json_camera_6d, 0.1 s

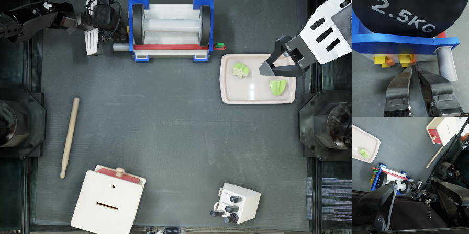R 156 -87 436, -38 30 87, -72 50 -49, 56. L -152 -239 827, 71 2 71, 1 100 -3, 4. Camera 854, 1 -3 -100
{"right": {"position": [0.156, -0.087, 0.436], "rotation": [0.579, 0.815, -0.028, -0.720, 0.495, -0.486], "gripper": 0.056}, "left": {"position": [-0.152, -0.239, 0.827], "rotation": [0.708, -0.029, -0.705, 0.007, 0.999, -0.033], "gripper": 0.004}}

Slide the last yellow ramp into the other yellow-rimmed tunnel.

{"right": {"position": [0.155, -0.087, 0.436], "rotation": [0.580, 0.814, -0.028, -0.720, 0.496, -0.486], "gripper": 0.057}, "left": {"position": [-0.151, -0.240, 0.825], "rotation": [0.705, -0.028, -0.709, 0.008, 0.999, -0.031], "gripper": 0.004}}
